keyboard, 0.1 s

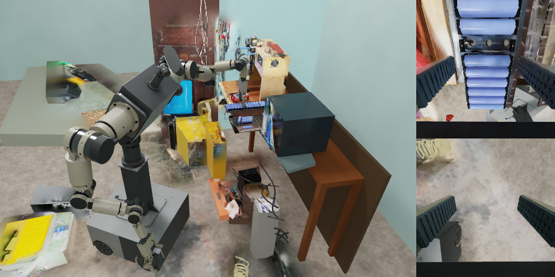R -244 1364 874, 27 95 -13, -38 -2 -92, 76. L 241 1046 1948, 0 100 0, 17 0 -99, 76. Base. Head 52 58. Camera 1127, 0 57 82, 100 0 0

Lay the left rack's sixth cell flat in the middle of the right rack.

L> f4
